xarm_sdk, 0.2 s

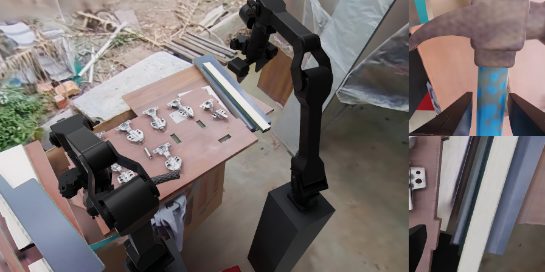R 396 -273 194, 17 2 -98, 27 -96 3, 86. L 219 278 89, -3 -5 -100, 99 -13 -3, 21. Camera -237 217 725, 61 -31 -73, -45 -89 0
right.set_servo_cartesian([396.3, -272.6, 194.4, 178.1, -9.9, 16.0])
right.set_gripper_position(849)
left.set_servo_cartesian([219.3, 277.9, 89.5, -178.5, 3.0, 82.7])
left.set_gripper_position(203)

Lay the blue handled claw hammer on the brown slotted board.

right.set_servo_cartesian([396.3, -272.4, 194.5, 178.1, -9.9, 16.1])
right.set_gripper_position(850)
left.set_servo_cartesian([220.9, 278.0, 84.2, -178.4, 2.9, 82.7])
left.set_gripper_position(0)
